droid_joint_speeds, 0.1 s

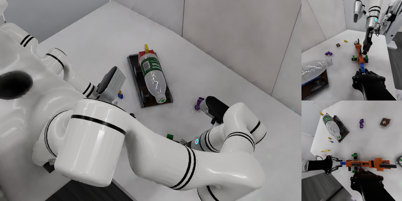R joints 35 93 -123 -57 -89 -66 164, 308 -127 33, -8 51 -85, 38 -78 -50, 11. L joints -27 -96 156 90 155 18 163, 287 -12 37, 32 -64 -70, -90 -44 0, 15. Camera -194 -531 1012, 47 46 -75, 70 -71 0

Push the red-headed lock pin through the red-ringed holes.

[0.09, 0.05, 0.01, 0.13, 0.01, -0.01, -0.03, 1.00, 0.00, 0.00, 0.00, 0.00, 0.00, 0.00, 0.00, 1.00]
